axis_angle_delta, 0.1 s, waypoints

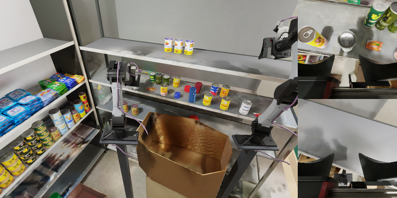R 275 -446 416, 84 -1 -54, -1 -100 0, 87. L 507 383 68, 85 -16 -51, -18 -98 1, 87. Camera -650 189 779, 80 4 -60, 5 -100 0

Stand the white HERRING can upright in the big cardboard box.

right position: 0.0 0.0 0.0
left position: 4.1 -1.0 -1.3; rotation: -0.25 0.22 0.94 0.4
